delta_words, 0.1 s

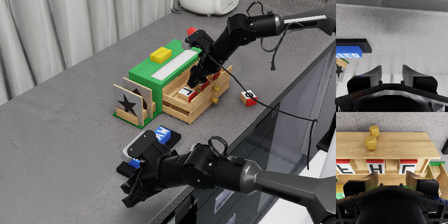R 86 697 1010, -41 86 29, -58 -1 -81, 53. L -75 689 611, -61 67 43, -57 0 -82, 40. Camera 806, 0 63 78, 100 0 0

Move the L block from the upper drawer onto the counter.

R left 7 up 5 near 12 tipaway 0 open 1 L right 0 tipaway 0 open 1
